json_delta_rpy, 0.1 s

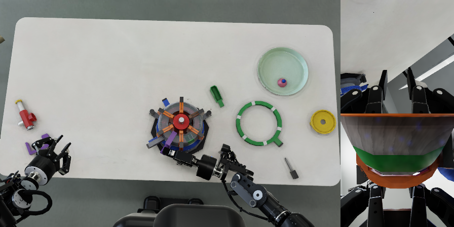R 277 49 130, 32 95 1, 0 1 -100, 39. L 286 379 161, 70 -22 -68, 61 66 43, 32. Camera 140 29 1358, 21 1 -98, 5 -100 0

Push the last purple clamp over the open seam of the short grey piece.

{"right": {"grip": 0.46}, "left": {"position": {"x": -5.6, "y": 10.2, "z": -3.2}, "rotation": {"roll": -0.6, "pitch": 0.5, "yaw": 3.6}, "grip": 0.37}}
